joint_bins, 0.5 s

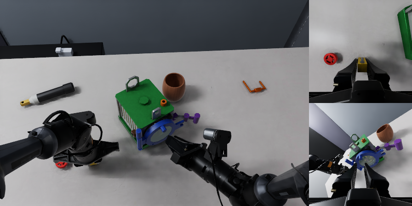R joints 44 105 -21 -1 -65 47, 307 -54 114, 76 61 -24, 30 -64 -71, 21. L joints -34 107 -56 10 38 -41, 315 170 22, 17 3 -99, 14 -99 0, 23. Camera -8 16 719, 59 -4 -81, -6 -100 0

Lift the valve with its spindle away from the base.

128 128 128 128 128 128 53 125 116 123 123 143 142 0
